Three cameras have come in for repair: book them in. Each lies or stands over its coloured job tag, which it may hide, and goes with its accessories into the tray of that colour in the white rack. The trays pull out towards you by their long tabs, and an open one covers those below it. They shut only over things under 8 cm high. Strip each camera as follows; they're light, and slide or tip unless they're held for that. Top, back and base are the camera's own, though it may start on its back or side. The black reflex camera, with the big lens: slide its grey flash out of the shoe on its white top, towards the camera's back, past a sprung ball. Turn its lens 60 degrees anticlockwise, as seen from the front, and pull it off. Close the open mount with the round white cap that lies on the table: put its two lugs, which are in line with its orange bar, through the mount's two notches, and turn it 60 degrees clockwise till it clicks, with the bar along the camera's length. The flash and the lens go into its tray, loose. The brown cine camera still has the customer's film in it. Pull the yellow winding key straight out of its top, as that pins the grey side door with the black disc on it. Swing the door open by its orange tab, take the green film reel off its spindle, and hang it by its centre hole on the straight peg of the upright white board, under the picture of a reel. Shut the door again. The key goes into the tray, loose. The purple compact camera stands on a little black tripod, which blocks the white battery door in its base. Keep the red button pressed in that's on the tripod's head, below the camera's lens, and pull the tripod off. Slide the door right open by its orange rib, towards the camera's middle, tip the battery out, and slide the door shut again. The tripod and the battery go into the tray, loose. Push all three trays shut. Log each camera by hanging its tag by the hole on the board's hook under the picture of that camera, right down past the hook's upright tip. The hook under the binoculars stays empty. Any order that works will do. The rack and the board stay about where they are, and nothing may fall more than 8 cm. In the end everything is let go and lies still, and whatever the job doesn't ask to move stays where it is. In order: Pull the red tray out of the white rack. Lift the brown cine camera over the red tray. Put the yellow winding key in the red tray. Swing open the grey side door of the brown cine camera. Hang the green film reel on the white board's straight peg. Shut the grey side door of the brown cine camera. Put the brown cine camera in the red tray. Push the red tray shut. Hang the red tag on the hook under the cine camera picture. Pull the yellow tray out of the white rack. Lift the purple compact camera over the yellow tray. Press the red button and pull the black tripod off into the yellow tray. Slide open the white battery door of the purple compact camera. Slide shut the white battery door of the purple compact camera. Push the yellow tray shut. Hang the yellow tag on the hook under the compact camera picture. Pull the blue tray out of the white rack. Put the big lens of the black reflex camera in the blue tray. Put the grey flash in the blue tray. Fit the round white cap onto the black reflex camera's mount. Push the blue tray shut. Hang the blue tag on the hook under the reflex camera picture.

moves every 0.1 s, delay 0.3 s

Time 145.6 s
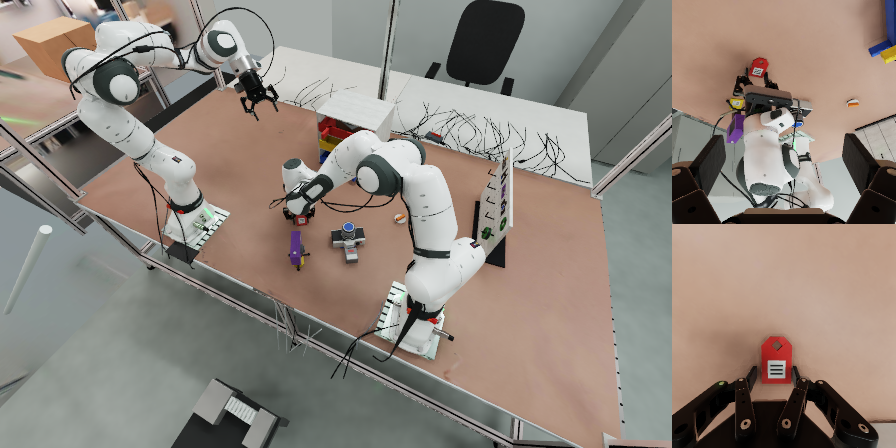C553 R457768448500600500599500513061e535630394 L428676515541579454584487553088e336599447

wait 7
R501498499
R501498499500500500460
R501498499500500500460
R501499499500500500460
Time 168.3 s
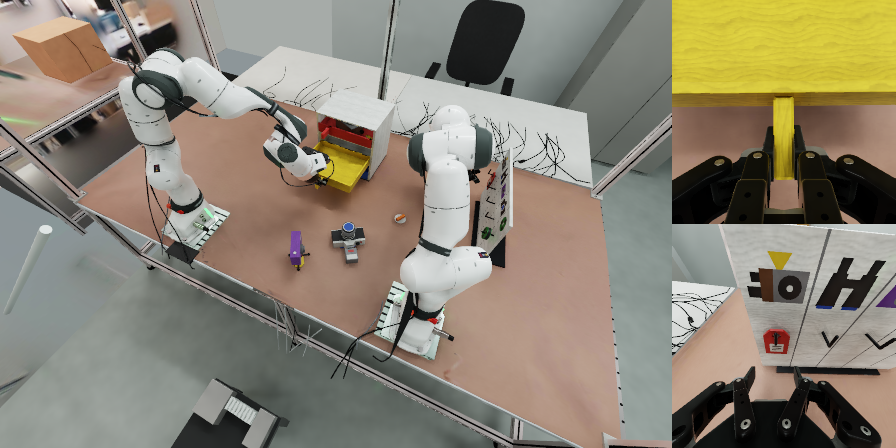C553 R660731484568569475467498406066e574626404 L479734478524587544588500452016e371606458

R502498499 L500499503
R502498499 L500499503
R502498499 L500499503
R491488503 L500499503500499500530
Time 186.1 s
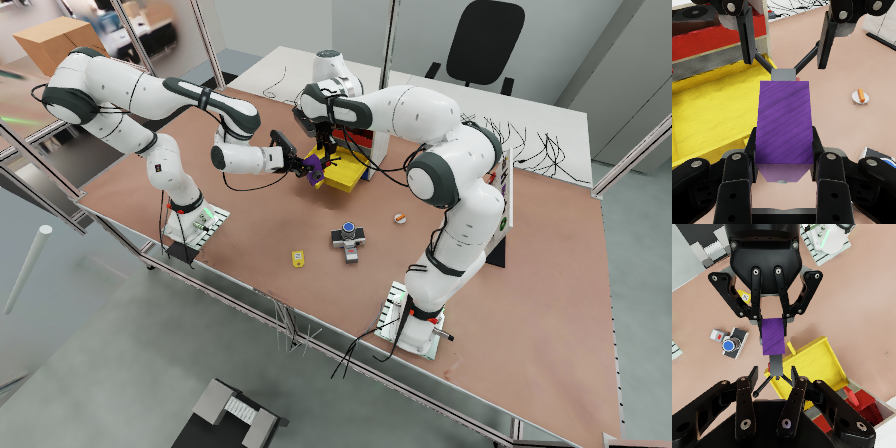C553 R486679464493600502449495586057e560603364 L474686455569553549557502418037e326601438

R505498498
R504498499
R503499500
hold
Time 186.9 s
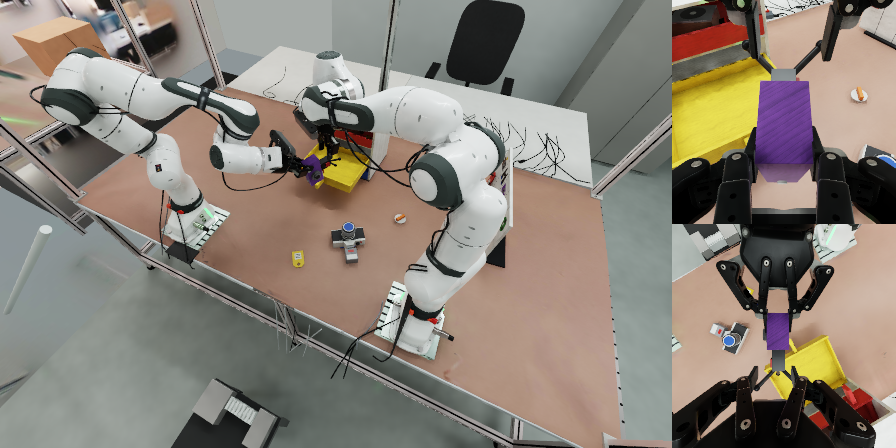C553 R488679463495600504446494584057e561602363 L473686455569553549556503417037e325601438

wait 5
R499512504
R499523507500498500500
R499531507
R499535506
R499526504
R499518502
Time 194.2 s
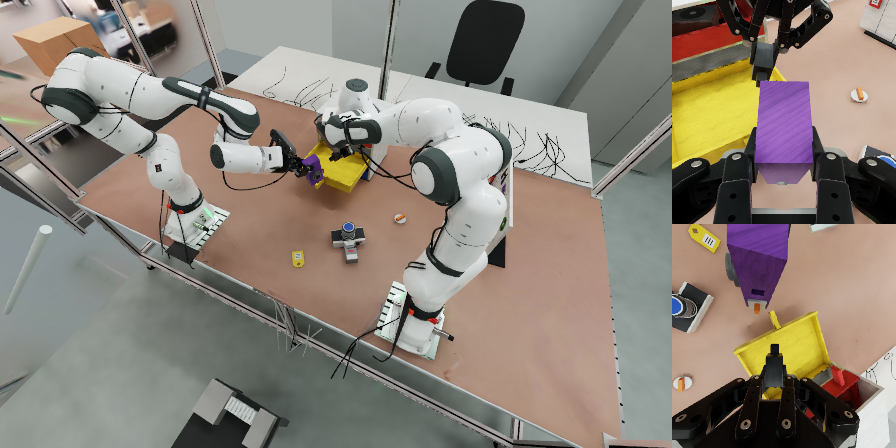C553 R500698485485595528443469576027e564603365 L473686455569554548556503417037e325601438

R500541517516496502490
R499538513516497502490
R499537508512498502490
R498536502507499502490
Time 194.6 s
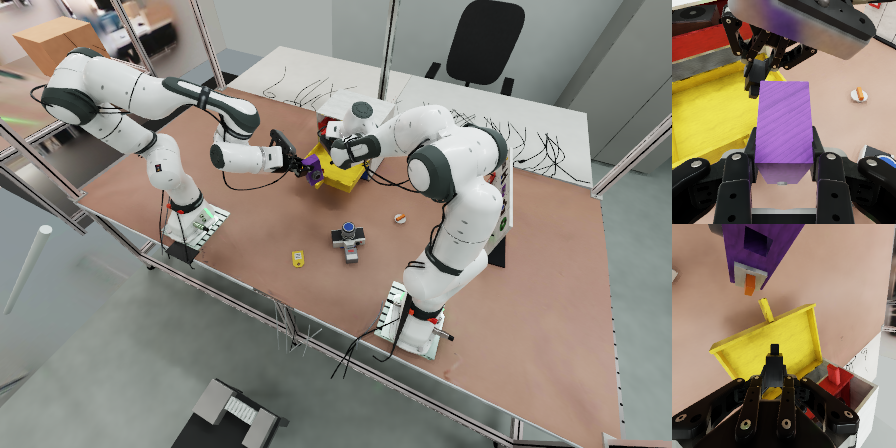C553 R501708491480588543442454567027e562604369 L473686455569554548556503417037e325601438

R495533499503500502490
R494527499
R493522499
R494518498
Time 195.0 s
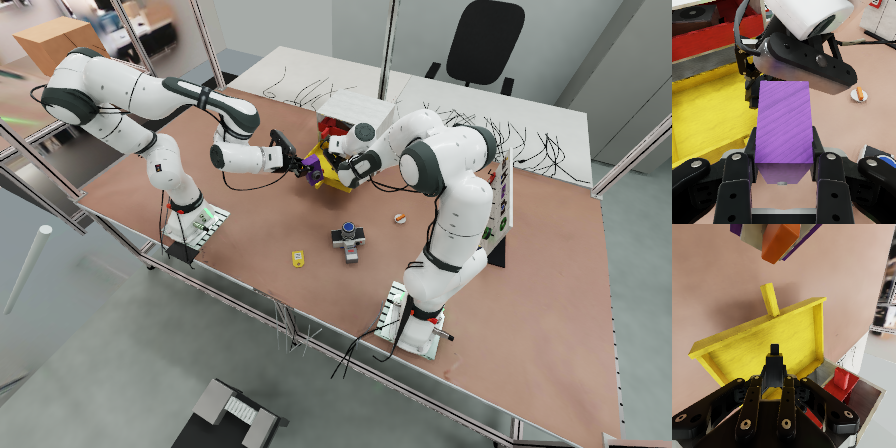C553 R502719494479583551440447560027e560607375 L473686455569554548556503417037e325601438

R495516498
R495514498
R495513498
R495513498
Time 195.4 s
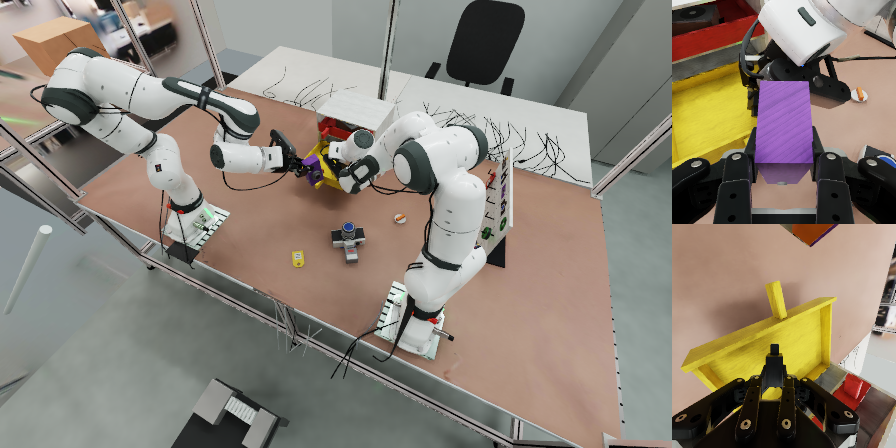C553 R502725494479583552440447560027e557609378 L473686455569554548556503417037e325601438

R495514498
R495512498
R495510498
R495508498
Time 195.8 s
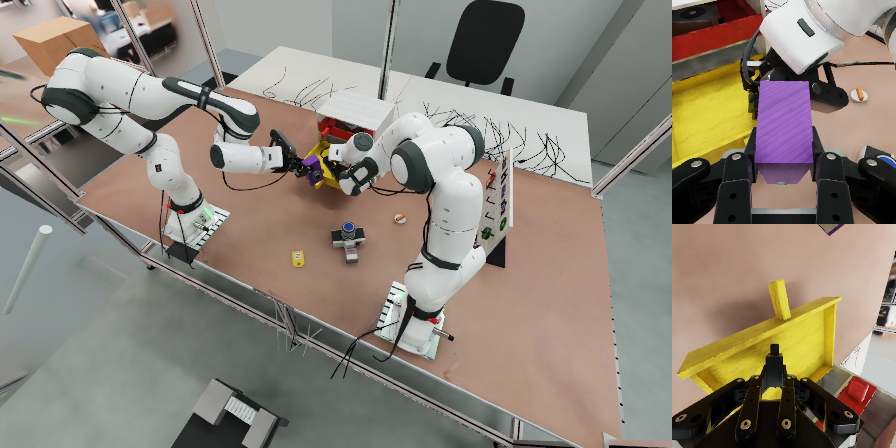C553 R502727494479583552440447560027e556610379 L473686455569554548556503417037e325601438

R495506498
R496505498
R498503498
R499502498
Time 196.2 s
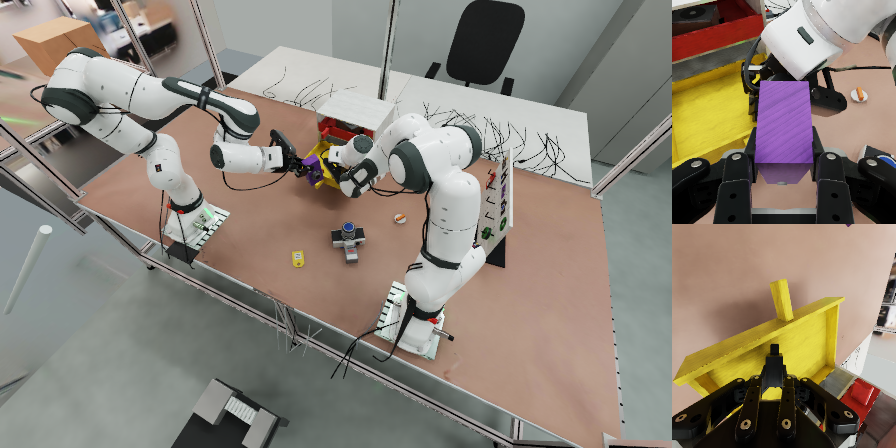C553 R501729494478582552441446560027e555611380 L473686455569554548556503417037e325601438

hold
hold
hold
R501500499500500500518
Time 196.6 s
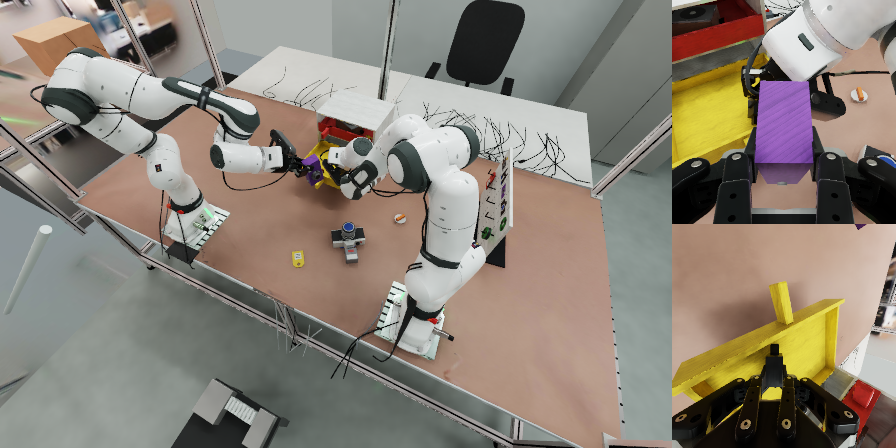C553 R500730494477582553441445560027e555611381 L473686455569554548556503417037e325601438

R501500499500500500518
R501500499500500500518
R500499499500500500512
hold
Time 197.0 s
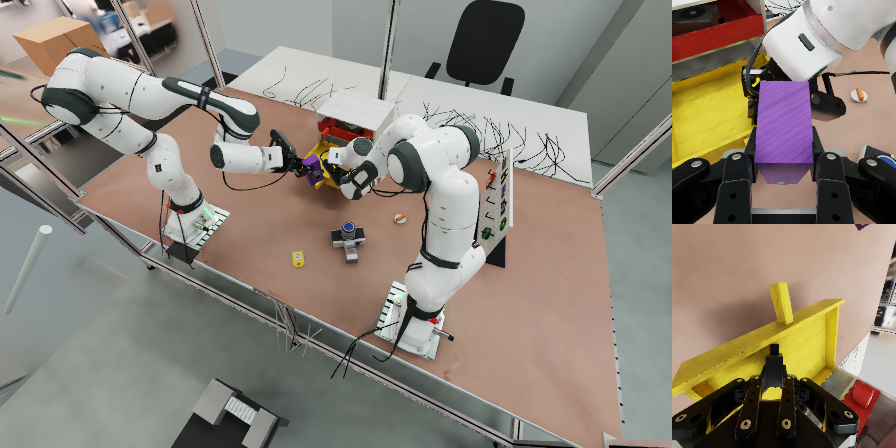C553 R500730494477582553441445560030e555611381 L473686455569554548556503417037e325601438

hold
hold
hold
hold
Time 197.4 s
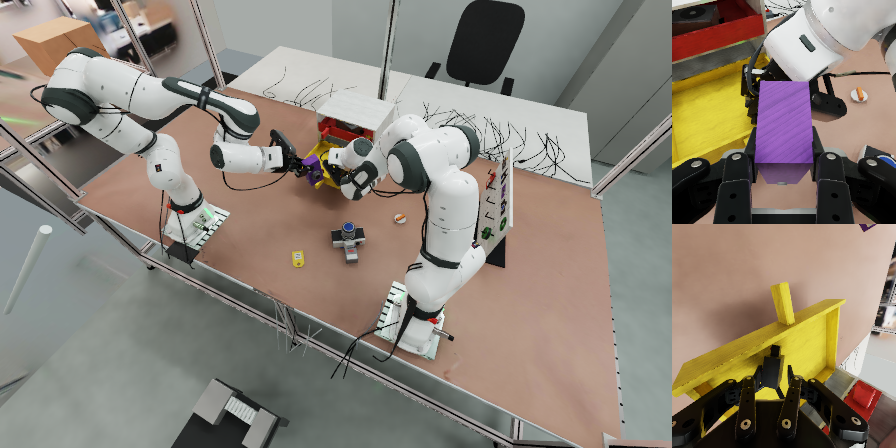C553 R501731494477582553441445560045e555611381 L473686455569554548556503417037e325601438

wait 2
R502490497
R503481493
R505473490
R507469486
R508467483
R508467482
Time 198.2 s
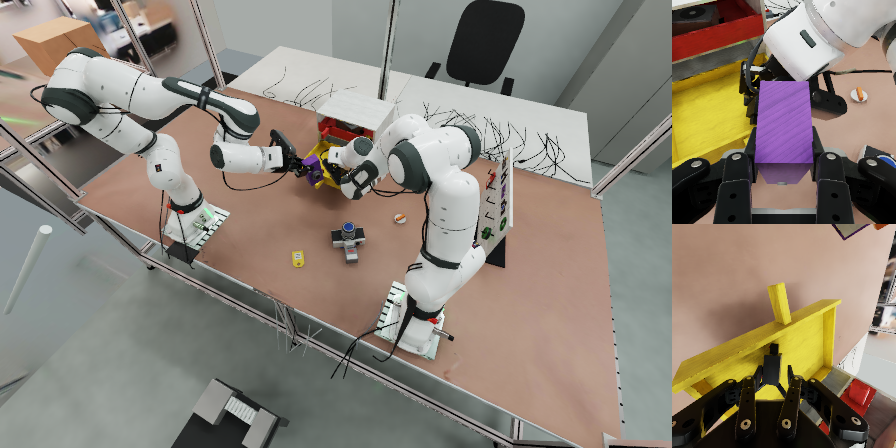C553 R500727494477581554442444559045e556610379 L473686455569554548556503417037e325601438

R508467482
R509467483498499498500
R508472484493499499500
R505476483488499500500
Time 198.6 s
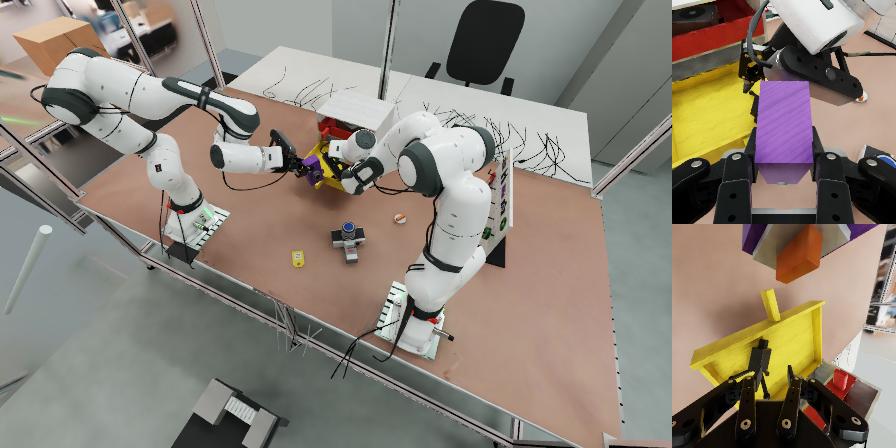C553 R501716491477581554442443559045e560606372 L473686455569554548556503417037e325601438

R497473478482498500493
R489468474478498501493
R480462471476498502489
R474459469476499503500
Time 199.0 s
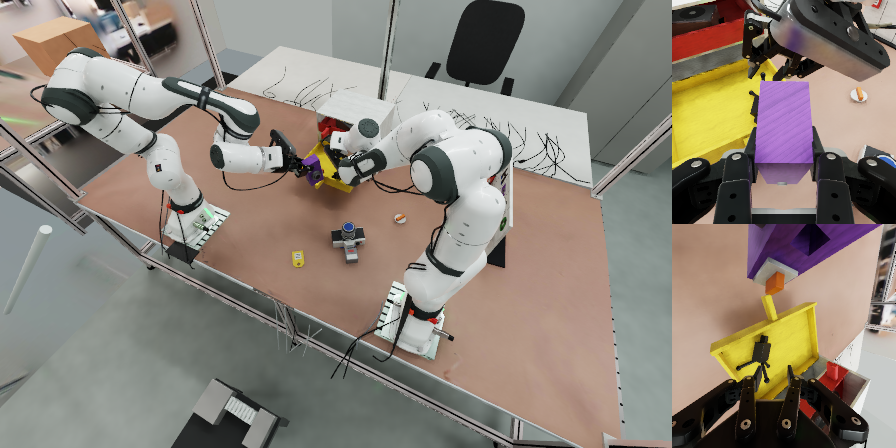C553 R503708486478585547443449564045e565602364 L473686455569554548556503417037e325601438

R469463468476499503492
R465468467475499503500
R467479473477499503494
R470488480481499503500
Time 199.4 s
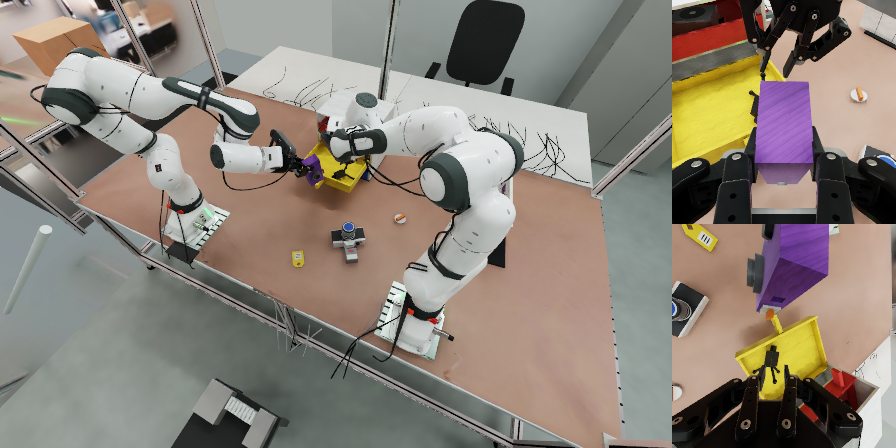C553 R500698478478593529444463574034e567601359 L473686455569554548556503417037e325601438

R472496488484500504500
R474502492486500504500
R475503495488500504500
R476505496487499503500
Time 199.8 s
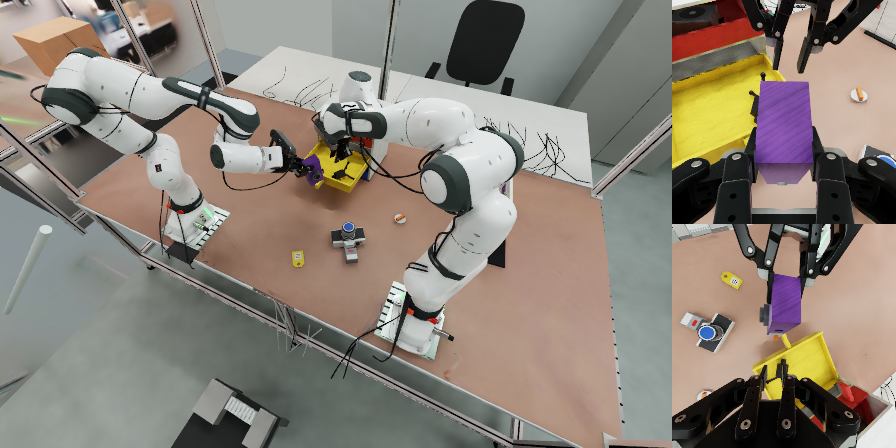C553 R496690469479597511444478580028e566601358 L473686455569554548556503417037e325601438

R476506496487499503500
R476507496486499504500
R477506498488500504500
R479504500491499504500
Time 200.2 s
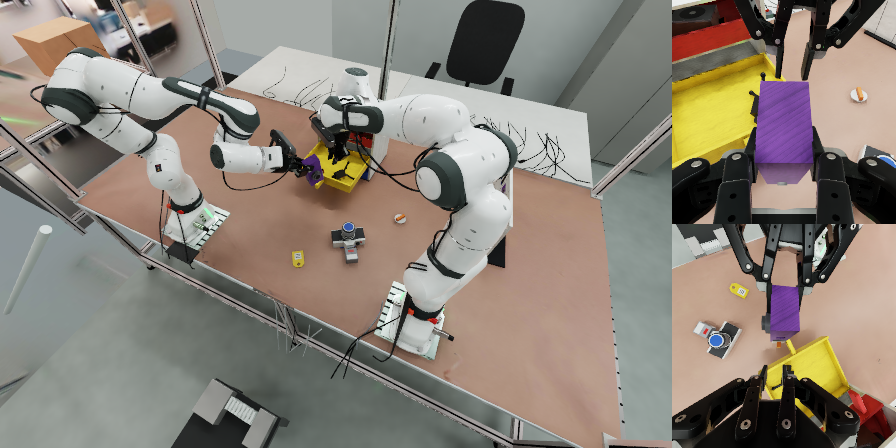C553 R494691467479598502445486582028e565602362 L473686455569554548556503417037e325601438

R481501501493499504500
R483500500494499505500
R483499499495499505500
R484499499495499505500
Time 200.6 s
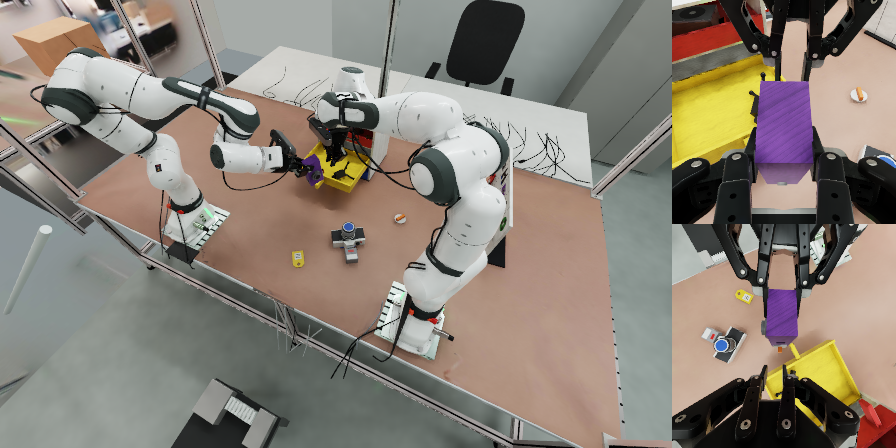C553 R492693466480598495445493583028e563603366 L473686455569554548556503417037e325601438

R487500500496499504500
R491501502498498503500
R495501502
hold
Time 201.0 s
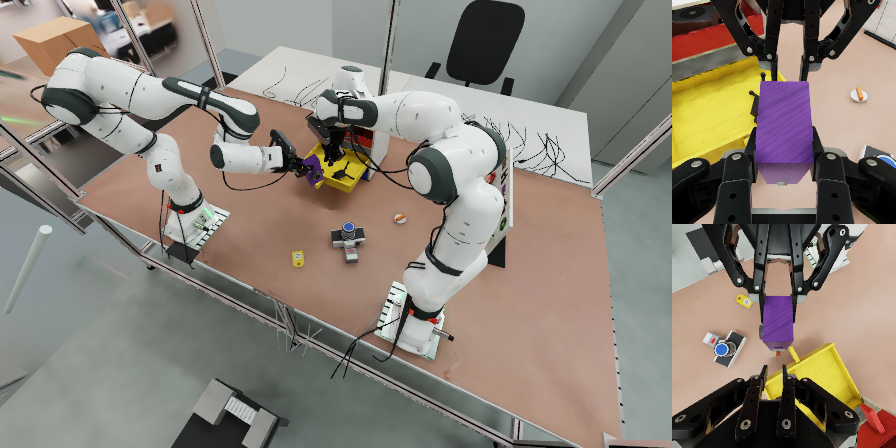C553 R489692465477597492446494584028e562604367 L473686455569554548556503417037e325601438

hold
R501499498
R501499498
R502499498
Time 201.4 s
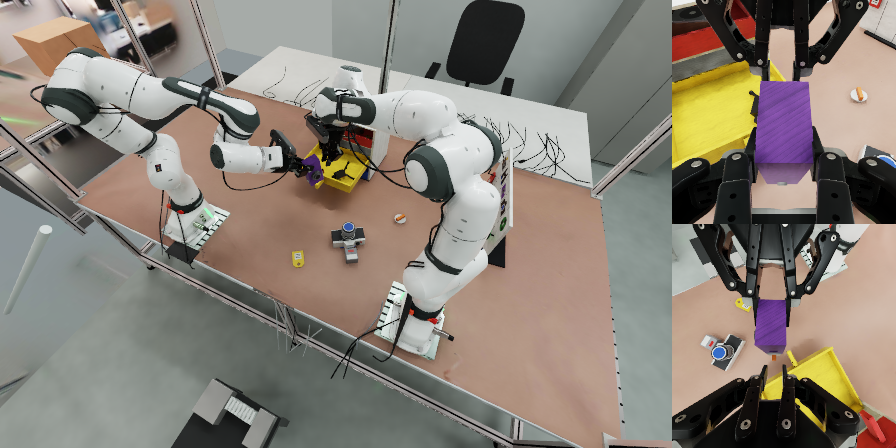C553 R487693466476597491445494583028e561604369 L473686455569554548556503417037e325601438

R502499498
R502499498
R502499498
R502499498
R502499498
R500508497499500500500
R498518495498500501500
R496525495
R494530496
R494527500
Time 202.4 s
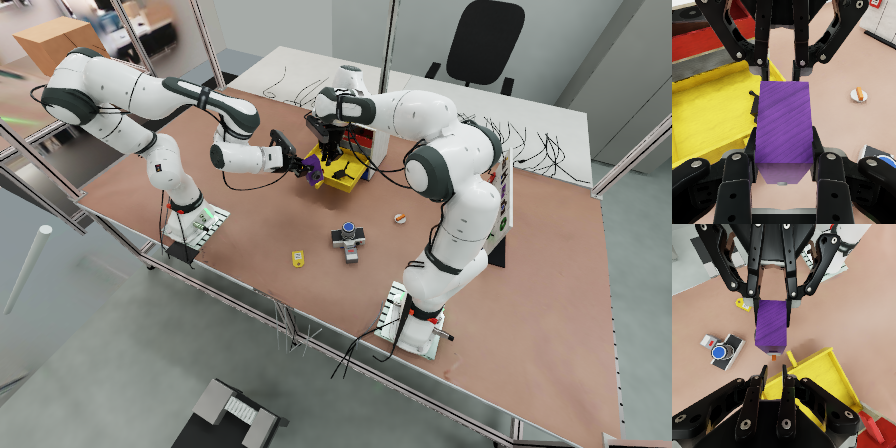C553 R487693466475596491444494583028e561604369 L473686455569554548556503417037e325601438

R493523502
R494517503
R495512504
R495509504
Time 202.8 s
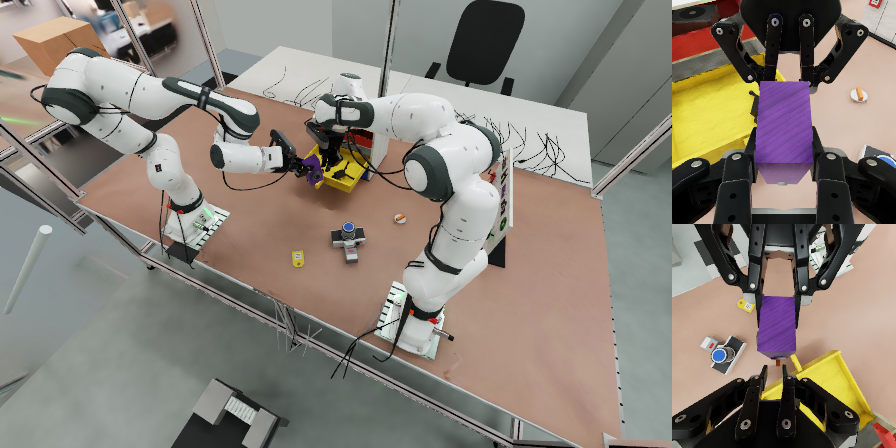C553 R487698464475596488444496583028e561604370 L473686455569554548556503417037e325601438

R496508504
R496508504
R496508503
R497506502
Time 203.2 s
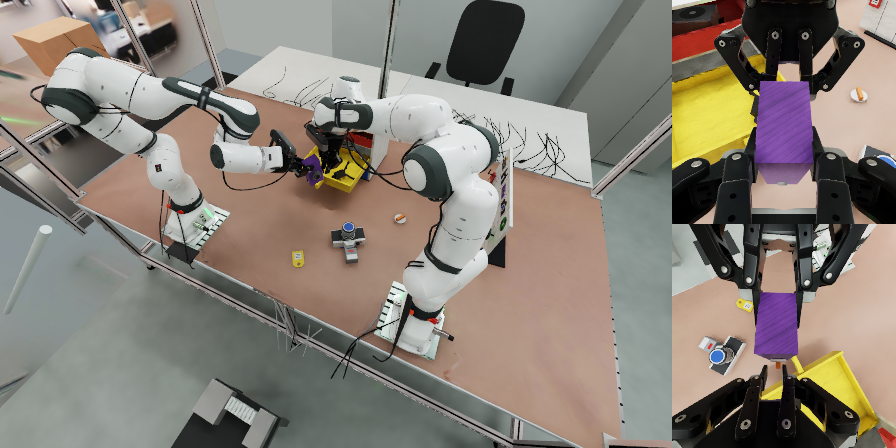C553 R486700464475596488444496583028e560605370 L473686455569554548556503417037e325601438

R498503501
hold
hold
R500498500500500500472
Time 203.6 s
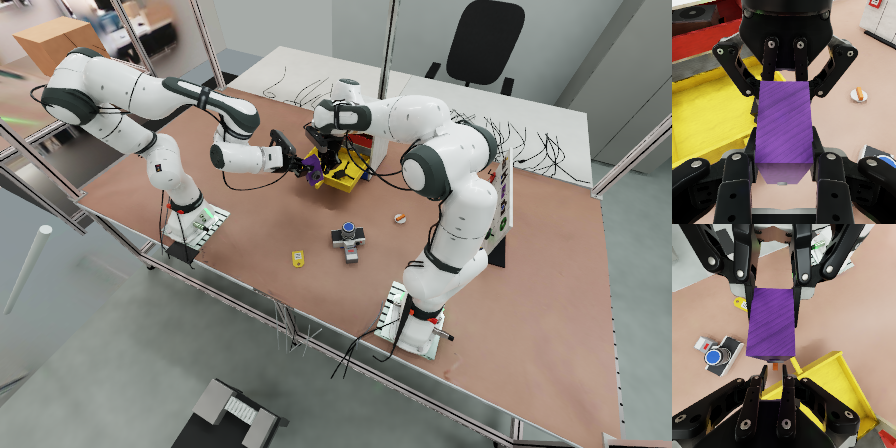C553 R486702464475596489445495583028e560605371 L473686455569554548556503417037e325601438

R500498500500500500472
R500498500500500500473
R500498500500500500489
R500498500500500500492
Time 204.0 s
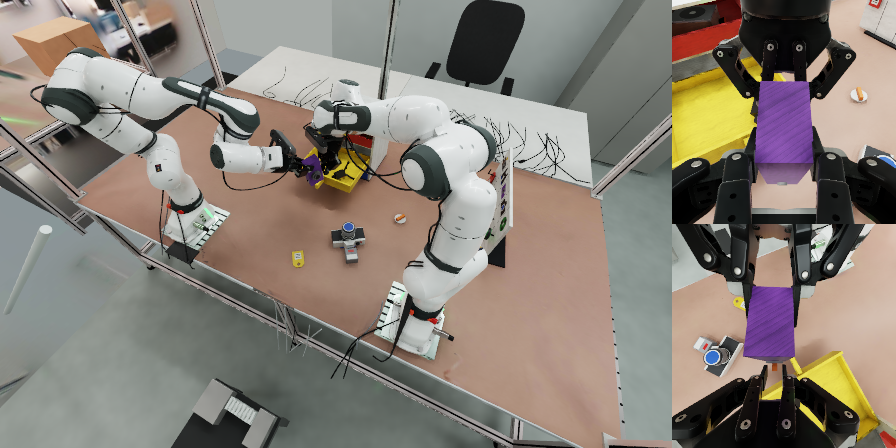C553 R485703464475596489445495583019e560605371 L473686455569554548556503417037e325601438

R500498500500500500492
R500498500500500500492
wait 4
R499492499
R499486498
R498480497
R498476497
R498475496
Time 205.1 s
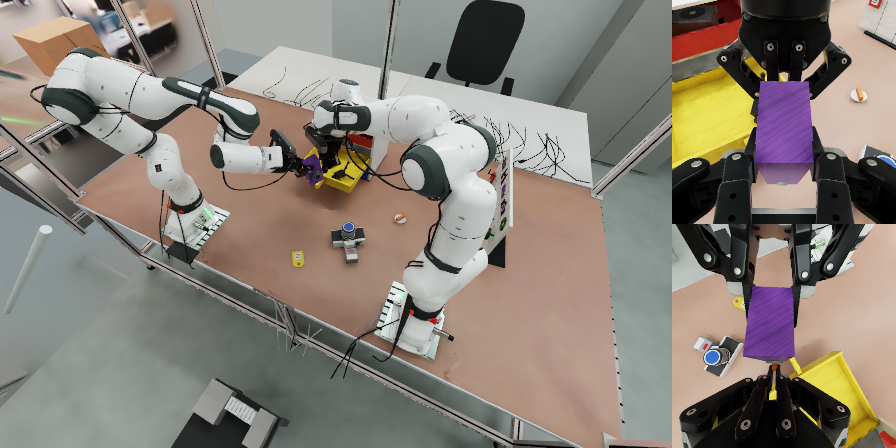C553 R485702465475596489444495583008e560605371 L473686455569554548556503417037e325601438

R497476496 L500502499
R498480496 L500502498
R498485496 L500502498
R499490497 L500502498
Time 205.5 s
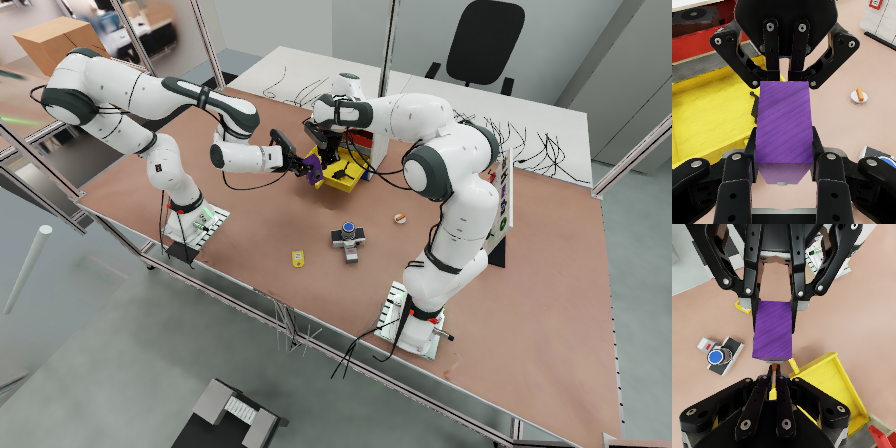C553 R485697464474596489444494582008e560605370 L473686455569554549556503417037e325601438

R499495498 L500502499
R499496498 L499503499
R499496498 L499503499
R499496498 L499503499
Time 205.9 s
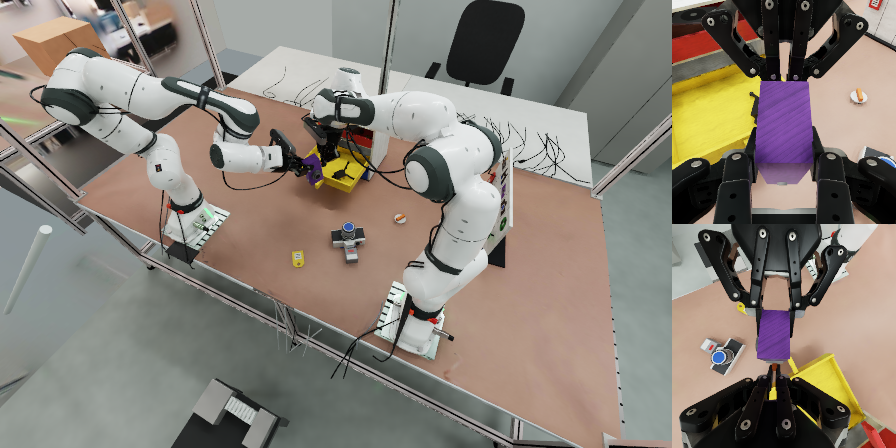C553 R485693464474596489443494582008e561604369 L473686455569553549556503417037e325601438

R499496498 L500503499
R499496499 L500503499
R499496499 L499503500
R499496500 L499502501
R499496500 L499503501
R499496501 L499503501
R499497501 L499503501
